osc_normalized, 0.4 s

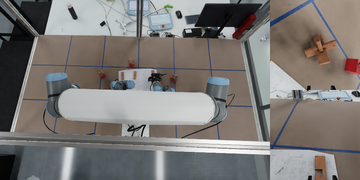R 473 -173 71, 72 3 -69, 6 -100 2, 38. L 354 197 112, 28 47 -84, 58 61 54, 38. Camera -181 -4 1635, 30 1 -95, 3 -100 -1

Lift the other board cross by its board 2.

[0.000, 0.000, 0.000, 0.000, 0.000, 0.000, 0.14, -0.064, 0.089, 0.053, -0.002, -0.091, 0.249, 0.12]
